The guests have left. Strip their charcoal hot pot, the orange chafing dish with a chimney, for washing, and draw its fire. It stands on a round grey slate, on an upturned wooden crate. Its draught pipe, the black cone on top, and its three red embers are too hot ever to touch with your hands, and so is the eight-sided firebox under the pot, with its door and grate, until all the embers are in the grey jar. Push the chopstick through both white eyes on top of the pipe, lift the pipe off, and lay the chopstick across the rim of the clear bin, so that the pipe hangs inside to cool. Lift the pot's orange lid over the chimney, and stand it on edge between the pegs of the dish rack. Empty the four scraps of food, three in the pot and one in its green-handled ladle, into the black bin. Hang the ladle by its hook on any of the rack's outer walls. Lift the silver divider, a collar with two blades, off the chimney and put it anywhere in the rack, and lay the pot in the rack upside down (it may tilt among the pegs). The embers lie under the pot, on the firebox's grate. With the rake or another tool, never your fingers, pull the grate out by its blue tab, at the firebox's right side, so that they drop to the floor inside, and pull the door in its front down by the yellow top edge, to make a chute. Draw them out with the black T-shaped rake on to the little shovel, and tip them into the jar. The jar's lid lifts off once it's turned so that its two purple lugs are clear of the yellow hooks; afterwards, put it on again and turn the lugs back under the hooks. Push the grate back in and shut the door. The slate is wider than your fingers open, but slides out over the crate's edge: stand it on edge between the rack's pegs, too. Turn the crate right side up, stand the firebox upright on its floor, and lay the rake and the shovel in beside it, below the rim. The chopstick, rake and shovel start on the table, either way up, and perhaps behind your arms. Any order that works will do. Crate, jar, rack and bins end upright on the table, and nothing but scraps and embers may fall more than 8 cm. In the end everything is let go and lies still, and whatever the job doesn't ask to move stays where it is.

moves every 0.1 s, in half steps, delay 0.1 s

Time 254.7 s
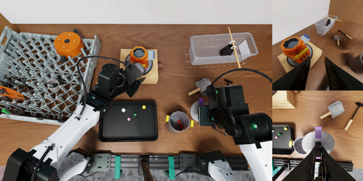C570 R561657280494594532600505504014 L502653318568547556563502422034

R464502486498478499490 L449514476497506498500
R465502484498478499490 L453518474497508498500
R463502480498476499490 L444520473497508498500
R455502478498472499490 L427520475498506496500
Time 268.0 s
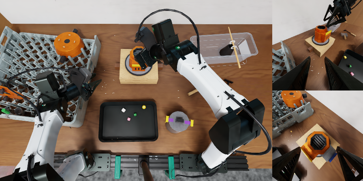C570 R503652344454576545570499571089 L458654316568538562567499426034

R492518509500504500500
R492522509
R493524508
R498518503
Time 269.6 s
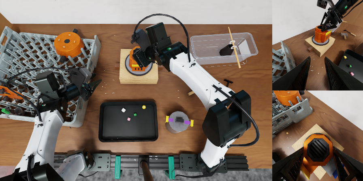C570 R500659348455577546571499570068 L458654316568538562567499426034

R502500501500500500460
R502500501500500500460
R501498498
R502498497498500499490
R504478498
R503456495
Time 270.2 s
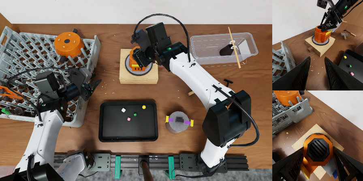C570 R500659348456577546571499570068 L458654316568538562567499426034

R524426496502504501490
R541396501507508504490
R560406497512512507490
R577416492515516509490
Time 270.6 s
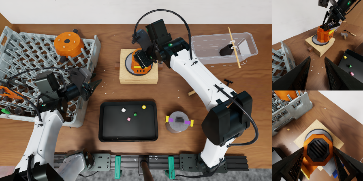C570 R503658345460582540572502569068 L458654316568538562567499426034

R582422484518516509490
R586422473516516508490
R586422470518514509490
R574422474520512510490
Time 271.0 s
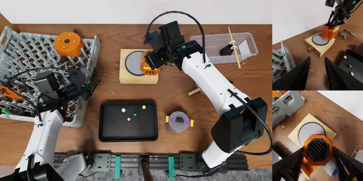C570 R516658342464583543578501562068 L458654316568538562567499426034

R575422473520510510490
R575424468520508510490
R562426470519506511490
R564426471520506510490
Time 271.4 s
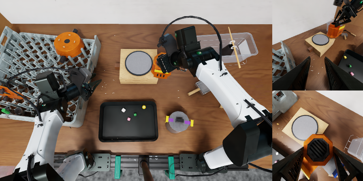C570 R529657338468583545583501555068 L458654316568538562567499426034

R563430468520506510490
R559434468520504510490
R564436466518506509490
R567438466518506509490
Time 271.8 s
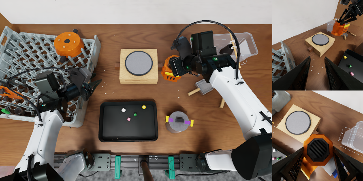C570 R541655334472583548587501549068 L458654316568538562567499426034

R560442466516504508490
R564444464516504508490
R564446464517504506490
R556448466517504506490
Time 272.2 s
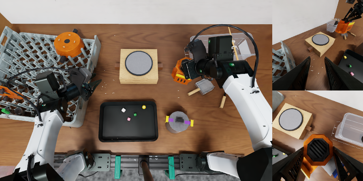C570 R553654330475582551591502541068 L458654316568538562567499426034

R558448465517504506490
R559450463517504506490
R554452465516502505490
R556452466517502503490
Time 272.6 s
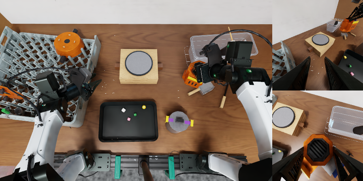C570 R566653325480582553594502533068 L458654316568538562567499426034

R555454467517502503490
R549454469517502503490
R541456471517500503490
R530456474519498504490
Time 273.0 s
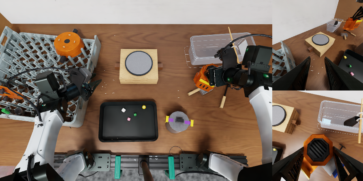C570 R578653322484583554597501526068 L458654316568538562567499426034

R522458476519496504490
R515458479517494503490
R509458482517494503490
R504458486517494503490
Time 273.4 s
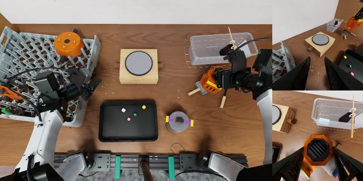C570 R584652319486582555598502522068 L458654316568538562567499426034

R500456488519494504490
R495456490519492504490
R490454497518492501490
R487452502518492501490
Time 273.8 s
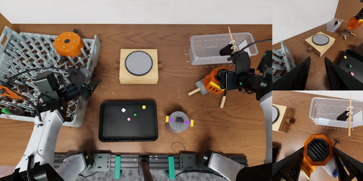C570 R587652318487582555598502521068 L458654316568538562567499426034

R488450509519494500490
R488450509519494500490
R489450507519494500490
R490450505519494500490
R490450505519494500490
R490450505519494500490
R490450508519494500490
R491452507518494501490
R491458507516494500490
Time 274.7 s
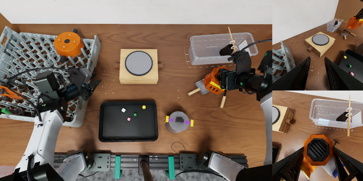C570 R587651318487581557598501521068 L458654316568538562567499426034

R494470506511496502490
R499482506507498500490
R500490504
R501496503
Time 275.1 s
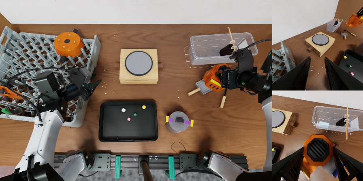C570 R585647319485578561597501523068 L458654316568538562567499426034

hold
hold
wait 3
L520506521492492505540
L540510543486484508540
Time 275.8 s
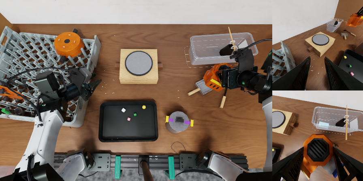C570 R586646319485577562597501523068 L458654316568539562568499426045

L548514557479476511523
L542514567474468512506
L537514574473462514500
L527514568477464512500
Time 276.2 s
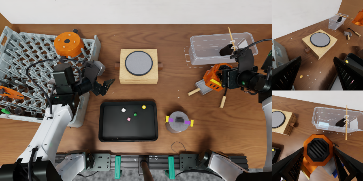C570 R586646319485577562597500523068 L468657323562549561571496430079

L527516568477462512500
L531516570476462513500
L531508565480466514500
L531506565482464515500
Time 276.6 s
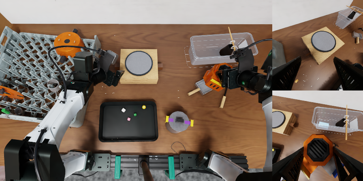C570 R586646319485577562597500523068 L477661332550562560580491441079

L533506569482464515500
L532506563484466511500
L533506566484466511500
L536506568483466513500
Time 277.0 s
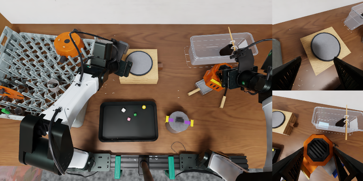C570 R586646319485577562597500523068 L484664341538573557588491453079

L538502565486470512500
L541504564486468512500
L542504567485466514500
L540502566488470512500
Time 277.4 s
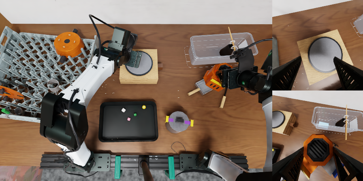C570 R586646319485577562597500523068 L492666349525583550594492466079

L543506565488470512500
L544508566486468512500
L542508562491472511500
L531526549498478508500
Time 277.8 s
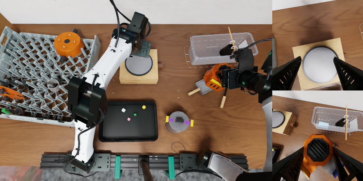C570 R586646319485577562597500523068 L499668359512590541598496479079

L517534534501484505500
L507532523502488504500
L503534511502492504500
L502530504502494504500
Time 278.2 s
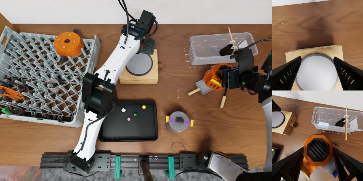C570 R586646319485577562597500523068 L503673364508591540599498486079

L501534498
L498530492499498506500
L500524496
L499520497
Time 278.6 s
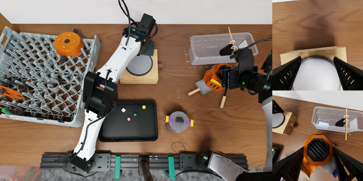C570 R586646319485577562597500523068 L503677364507591540599498487079

L501518498
L496516500501500503500
L493514503499500502500
L495512501
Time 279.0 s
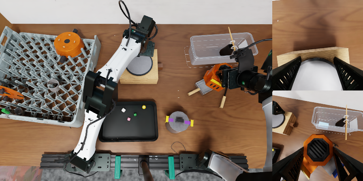C570 R586646319485577562597500523068 L503679364507591541599498487079

L496512500
L498512499
L498512499
L498512499
L498512499
L498512499
L498512499
L498510499
L498510499
L498510499
L498510499
L498508499
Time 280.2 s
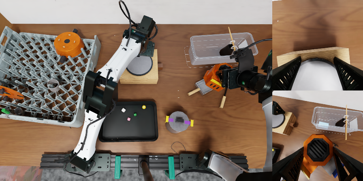C570 R586646319485577562597500523068 L503679365507591541599498486079

L499508497
L499506497
L499506497
L499506497
L499506497
L499506497
L499506497
L499506497
L499504497
L499504497
L499504497
L499504497
L499504497
L499504486
L499504471
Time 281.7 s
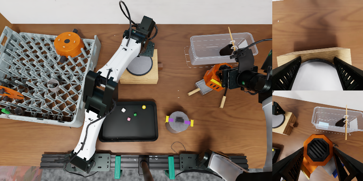C570 R586646319485577562597500523068 L502680365506591541599499487079

L497504458
L497502451
L498504445493500500500
L502504443493500500500
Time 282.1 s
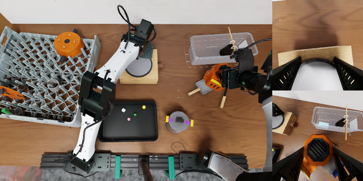C570 R586646319485577562597500523068 L501680362507590544599498487079

L504504439493502500500
L507506439492502502500
L507508441492502502500
L508508444492504502500
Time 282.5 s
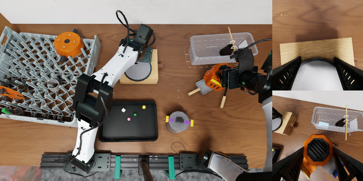C570 R586646319485577562597500523068 L500679357507589544599498488079

L509508450492504502500
L510508457492504502500
L510486468493504500500
L509464477493504500500
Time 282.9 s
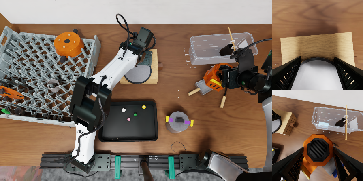C570 R586646319485577562597500523068 L500679353506589544599499489079

L509424470493506500500
L513386475500506500500
L515390483517518506500
L516398493534528509500
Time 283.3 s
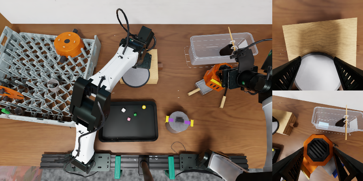C570 R586646319485577562597500523068 L498677345502595532599502488079

L505408487542536516500
L493412480543538521500
L488416481544540524500
L486420480542540527500
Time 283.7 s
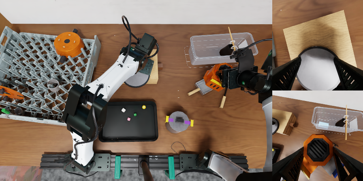C570 R586646319485577562597500523068 L499675341502591541595511471079

L486422480542540527500
L486422480542540527500
L487422478542540527500
L487424478542540527500
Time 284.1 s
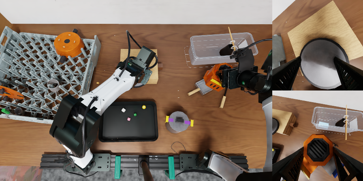C570 R586646319485577562597500523068 L497675335501585552585527455079

L487426478541540529500
L488430477538538530500
L488434477538538530500
L488438474538538530500
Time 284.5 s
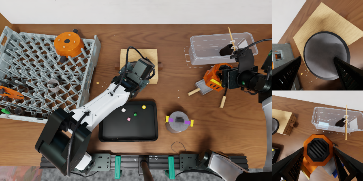C570 R586646319485577562597500523068 L495673329503577564569544443079

L486442473538538530500
L487444471537538532500
L489446472535538531500
L490444473535538531500
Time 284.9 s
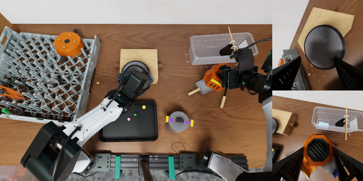C570 R586646319485577562597500523068 L492673323507569572550561438079

L492444474536540529500
L495442474537540527500
L498444473537540527500
L500442472537542527500
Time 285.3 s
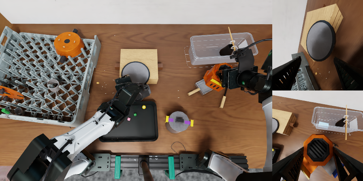C570 R586646319485577562597500523068 L489673317512561578527574438079

L503444472536542526500
L503446472536542526500
L504446474537542524500
L503450476537542524500
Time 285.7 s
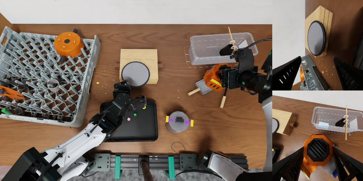C570 R586646319485577562597500523068 L487673311520553582503583445079

L507468488532534517500
L511484497526526511500
L509484505519514507500
L508490514512508503500
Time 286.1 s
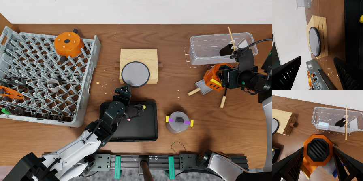C570 R586646319485577562597500523068 L487674307529547583486588455079

L511482525513502498500
L511484528512500496500
L508478526510500495500
L506476525509500496500
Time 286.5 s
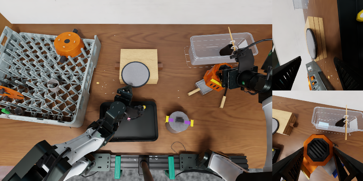C570 R586646319485577562597500523068 L488678308530546584483589457079

L506478525508500495500
L509480528507500497500
L511480528507500497500
L511482528505502499500
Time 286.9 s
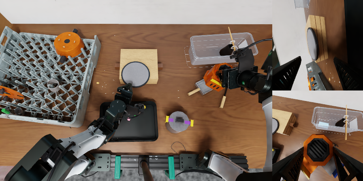C570 R586646319485577562597500523068 L489678311530544584485590458079

L508482521
L507480516
L506480513
L506480513
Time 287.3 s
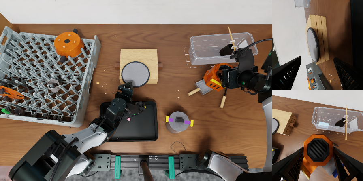C570 R586646319485577562597500523068 L489678312531544584485590458079

L504480512
L504480512
L504480512
L504480512
L504480512
L506480517
L507478523
L510478527
L510474527
L509472524
L508470521507500500500
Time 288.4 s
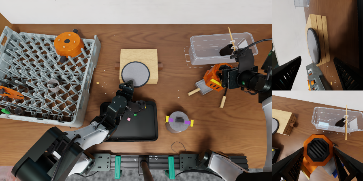C570 R586646319485577562597500523068 L490678314531545584485589458079

L508470519508500498500
L506468517508500498500
L506470517508500498500
L506468517508500498500
L506468517508500498500
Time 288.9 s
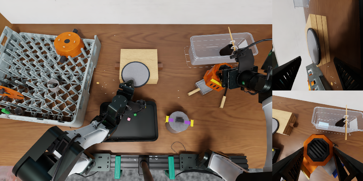C570 R586646319485577562597500523068 L490678315531545584484589458079

L505470515507500497500
L505470515508500495500
L507470511509500493500
L507474509508500495500
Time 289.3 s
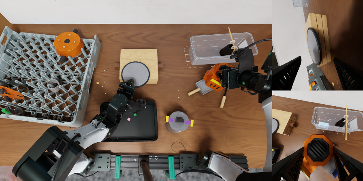C570 R586646319485577562597500523068 L490678316530545584483589458079

L504478505506500494500
L504480505505500496500
L502486504
L502494501
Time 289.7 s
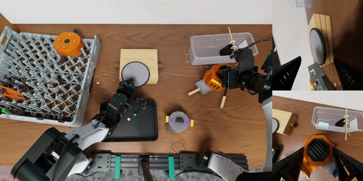C570 R586646319485577562597500523068 L491675316531543585484590460079

hold
hold
L501502510
L502502520501500498500
L503506525
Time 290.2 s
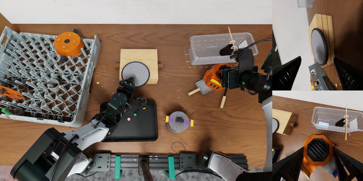C570 R586646319485577562597500523068 L491674317532541585485591461079

L504520524
L507524520
L508522519
L508518519
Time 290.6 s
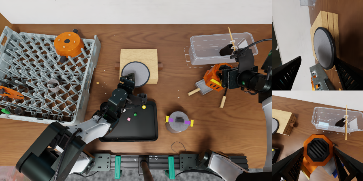C570 R586646319485577562597500523068 L492673322532540586487592462079

L506520517
L505518515
L505518515
L505518515
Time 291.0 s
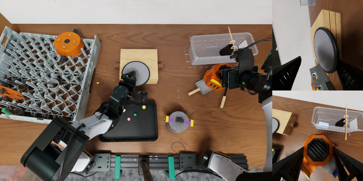C570 R586646319485577562597500523068 L493674324532540586487592462079

L505518515
L504518509
L500520504
L499520502
